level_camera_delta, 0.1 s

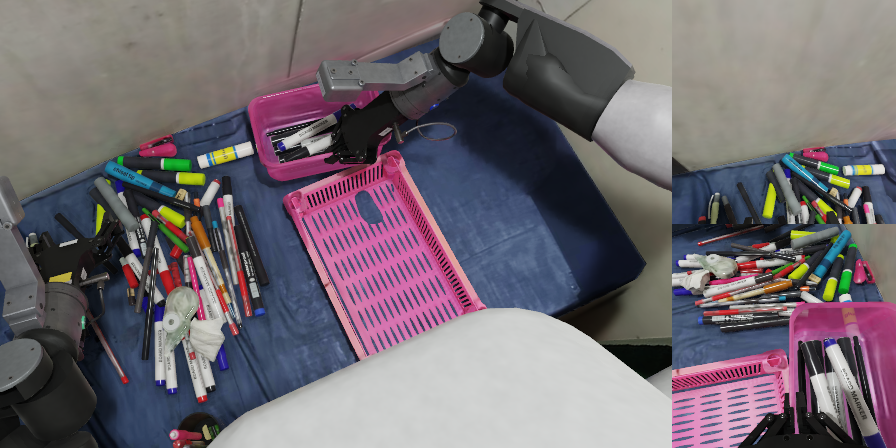R -7 777 387, -66 72 -21, -25 5 97, 2. L -317 694 243, -21 61 76, 96 -3 29, 70. Camera 906, 0 94 34, 100 0 0

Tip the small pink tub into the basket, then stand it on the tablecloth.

R495494457488526502498
